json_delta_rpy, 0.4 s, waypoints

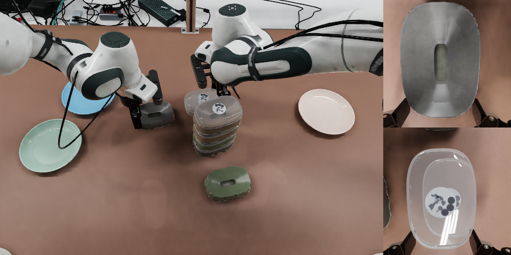R 578 -95 41, -3 2 -100, 97 24 -3, 80. L 502 189 16, 0 0 -100, -97 -24 0, 88. Camera 0 0 802, 51 0 -86, 1 -100 1

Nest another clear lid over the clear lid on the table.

{"right": {"position": {"x": 9.4, "y": -4.4, "z": -14.4}, "rotation": {"roll": -1.1, "pitch": -1.7, "yaw": 0.0}, "grip": 0.79}}
